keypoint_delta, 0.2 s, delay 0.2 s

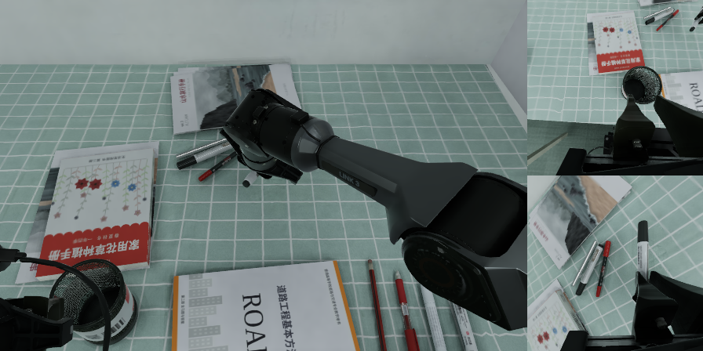R 0 503 435, 3 88 48, 83 25 -50, 15. L -246 411 144, 1 83 56, 100 -1 -1, 36. Camera 568, 0 78 63, 100 0 0

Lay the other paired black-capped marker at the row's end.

R591497433500502494478494513 L500500500505500500496500500
